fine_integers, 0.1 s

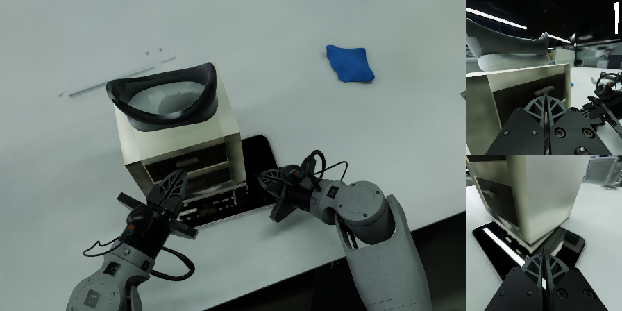R 510 -119 18, 67 52 -53, 61 -79 0, 0. L 515 18 170, 71 -71 -6, -71 -71 0, 0. Camera 214 -12 875, 38 -8 -92, -32 -94 -5
50977,-11905,1790,-23659,-8062,-13203,0,51474,1764,16953,18220,-7580,17140,0

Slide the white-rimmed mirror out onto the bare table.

50978,-11895,1333,-23681,-8053,-13184,0,52085,1766,17634,18149,-7560,17205,0
